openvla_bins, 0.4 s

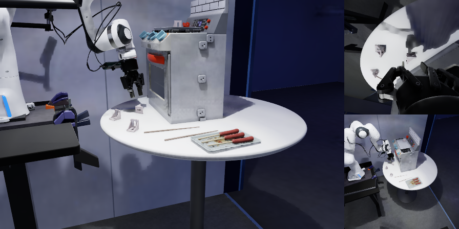R -167 -93 1269, 21 97 13, 51 -23 83, 59. Camera 367, 0 -96 -29

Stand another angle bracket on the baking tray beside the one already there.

130 137 130 127 126 126 175
